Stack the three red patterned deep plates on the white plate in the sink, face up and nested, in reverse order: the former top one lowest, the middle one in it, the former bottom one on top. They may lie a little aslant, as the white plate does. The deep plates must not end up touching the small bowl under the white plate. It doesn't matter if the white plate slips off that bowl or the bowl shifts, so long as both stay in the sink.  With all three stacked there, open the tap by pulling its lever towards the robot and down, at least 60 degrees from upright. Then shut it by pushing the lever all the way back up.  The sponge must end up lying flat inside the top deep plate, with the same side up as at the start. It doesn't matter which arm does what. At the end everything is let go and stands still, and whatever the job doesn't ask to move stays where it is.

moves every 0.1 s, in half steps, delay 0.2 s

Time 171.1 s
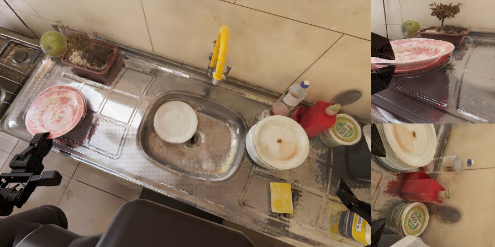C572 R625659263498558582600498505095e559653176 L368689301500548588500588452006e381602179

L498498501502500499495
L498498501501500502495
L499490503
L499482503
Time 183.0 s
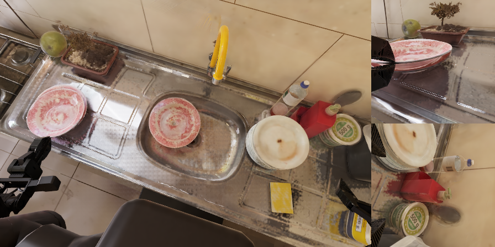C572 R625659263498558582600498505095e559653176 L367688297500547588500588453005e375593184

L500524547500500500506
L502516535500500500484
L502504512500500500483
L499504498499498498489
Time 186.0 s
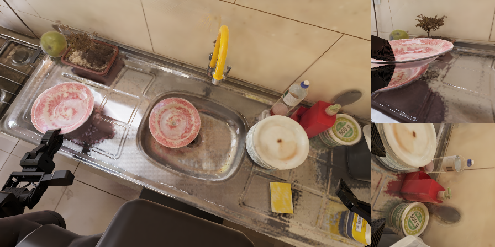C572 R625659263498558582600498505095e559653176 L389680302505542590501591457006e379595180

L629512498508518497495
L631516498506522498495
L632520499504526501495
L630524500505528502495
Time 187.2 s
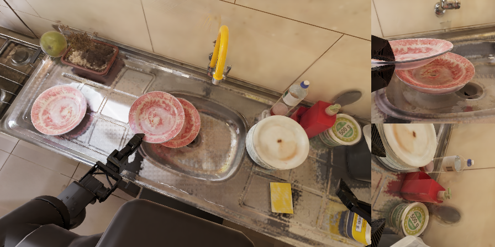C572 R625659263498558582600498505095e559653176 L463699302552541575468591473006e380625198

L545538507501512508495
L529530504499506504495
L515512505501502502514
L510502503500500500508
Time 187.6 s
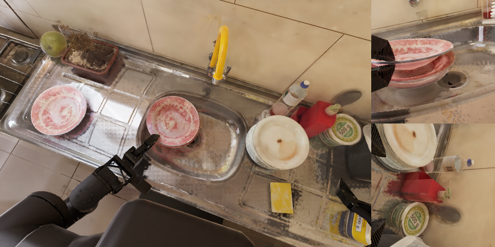C572 R625659263498558582600498505095e559653176 L472707303556544570460589476006e383633205

L506500500495500504507
L506502498491498510500
L506502498489498510500
L503506497489498510500
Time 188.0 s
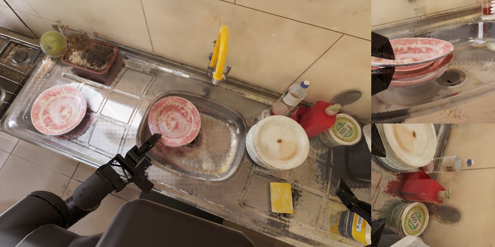C572 R625659263498558582600498505095e559653176 L473707304554548569457586473014e384634205

L501510497489498510500
L501510497489498510500
L496508489493500505500
L489506481
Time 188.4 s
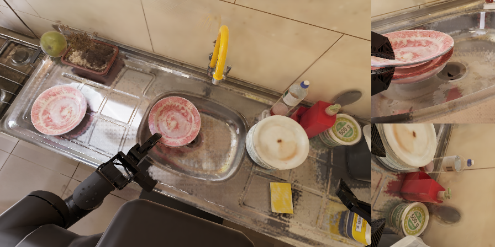C572 R625659263498558582600498505095e559653176 L473708304549557566452580466014e384634206

L482508474
L477510472
L477508470
L476506468
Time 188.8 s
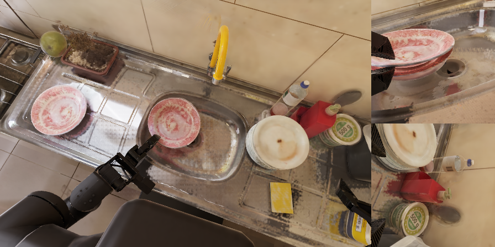C572 R625659263498558582600498505095e559653176 L470708301549557566452581466014e382632204

L476490468
L475478466
L485488476
L493502486
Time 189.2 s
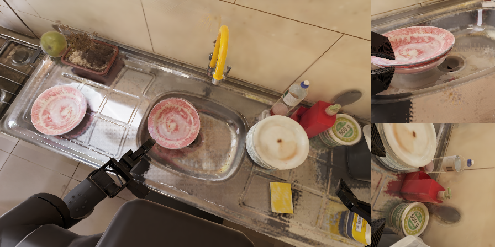C572 R625659263498558582600498505095e559653176 L465705296549557566452581466014e379627202

L498506494
L498506494
L500506494
L500506494
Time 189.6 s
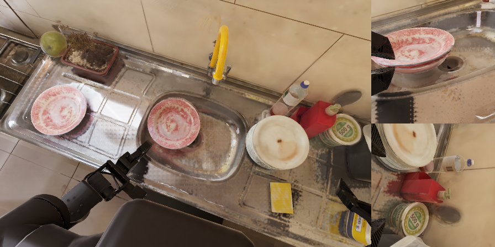C572 R625659263498558582600498505095e559653176 L465705295549558565452580465014e378624201

L501506496
L499504496
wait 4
L473492497500494500500
L449484495499488498500
L418472489501482496500
L395464487502476495500
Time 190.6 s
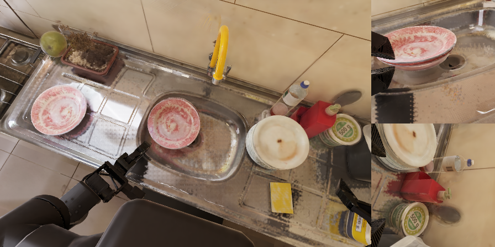C572 R625659263498558582600498505095e559653176 L460704294547558567454580463014e376620198

L381464481501474497500
L379462482501474496500
L375462483501474496500
L375462483501472496500
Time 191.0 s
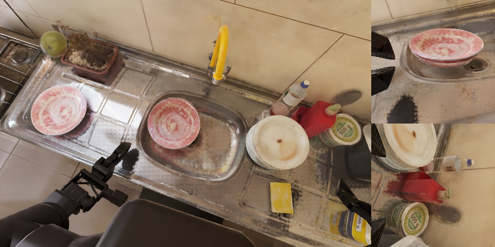C572 R625659263498558582600498505095e559653176 L437696291537555575465583456014e374605191

L376464485501472496500
L374466488503474497500
L373472495503474497505
L367482497501474497505
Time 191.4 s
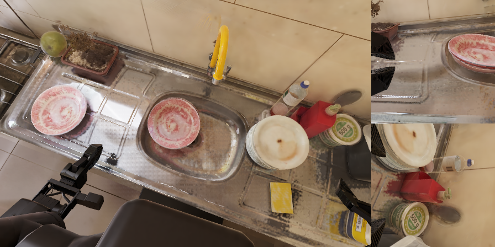C572 R625659263498558582600498505095e559653176 L413688289523552582479585452014e374590184

L368490505501476497505
L368498511501476497500
L378506521503478497500
L386516526503480497500
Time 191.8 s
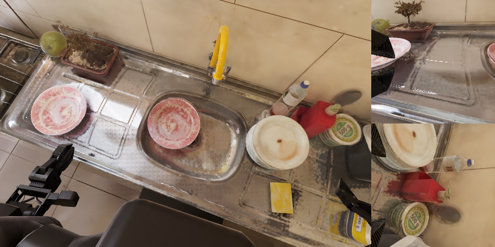C572 R625659263498558582600498505095e559653176 L386687289510552585492586449019e375585183

L415518529504486499500
L439514526504490499500
L472506516
L493498509
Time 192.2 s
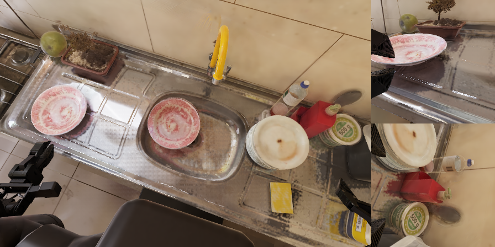C572 R625659263498558582600498505095e559653176 L367691293500551586500586449019e374588185

L502498506
L501498504
L501498504
L501498504
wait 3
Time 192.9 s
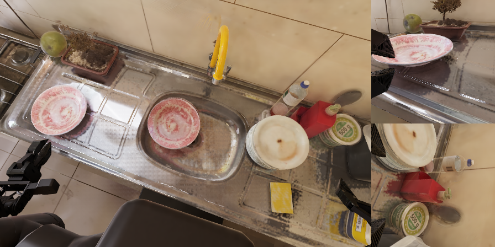C572 R625659263498558582600498505095e559653176 L366691295500550587500587450019e373591187

hold
L500508519
L503518539
L504524547
L502526546
L500520536
L501514527
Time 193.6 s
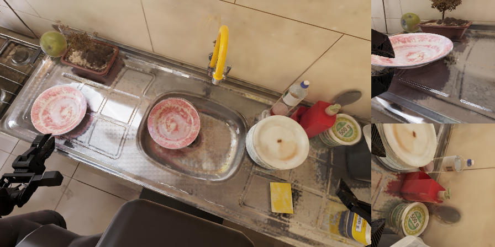C572 R625659263498558582600498505095e559653176 L366695303500550587500587450019e371595190

L500508513500500500481
L499504504500500500481
L500502500500500500487
L499504498498500501494
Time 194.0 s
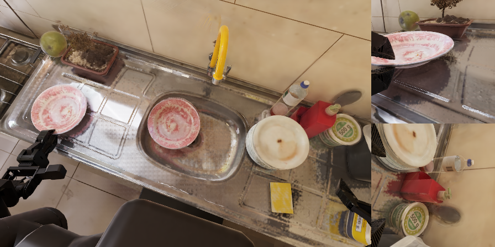C572 R625659263498558582600498505095e559653176 L367696307500549587500587451007e370598193

L499504496498500501494
L501504497498500501494
L501496497
L501486497
L499470496
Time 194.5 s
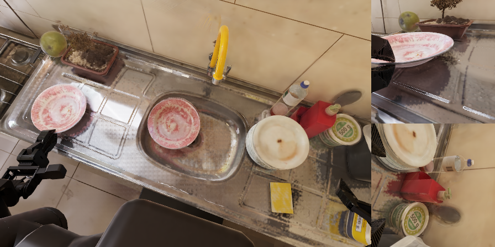C572 R625659263498558582600498505095e559653176 L367696307500550587500587450007e370598193

L499458496
L497462497
L497468499
L500476506
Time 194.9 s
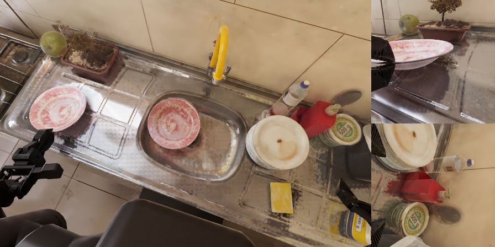C572 R625659263498558582600498505095e559653176 L366691305500551586500586449005e370594191

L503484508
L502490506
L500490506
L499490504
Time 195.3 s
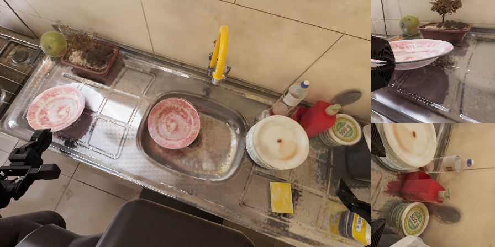C572 R625659263498558582600498505095e559653176 L367689306500551586500586449005e371593190

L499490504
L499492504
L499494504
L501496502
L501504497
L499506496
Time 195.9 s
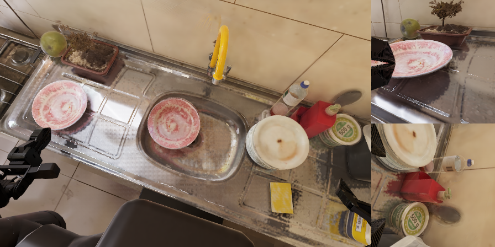C572 R625659263498558582600498505095e559653176 L367687307500549587500587451000e371592190

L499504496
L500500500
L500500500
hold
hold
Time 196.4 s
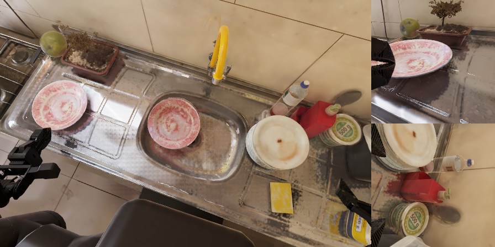C572 R625659263498558582600498505095e559653176 L367687307500550587500587450000e371592190

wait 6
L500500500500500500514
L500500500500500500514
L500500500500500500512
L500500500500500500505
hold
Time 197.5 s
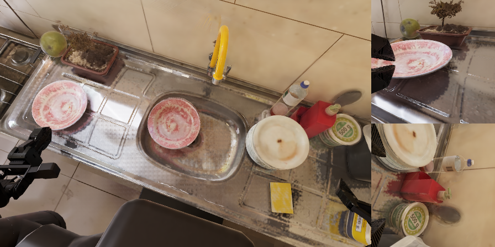C572 R625659263498558582600498505095e559653176 L367687307500550587500587450010e371592190

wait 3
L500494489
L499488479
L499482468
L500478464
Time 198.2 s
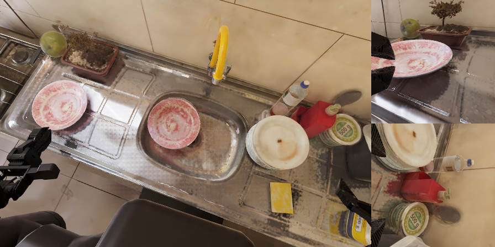C572 R625659263498558582600498505095e559653176 L366686304500550587500587450013e371591188

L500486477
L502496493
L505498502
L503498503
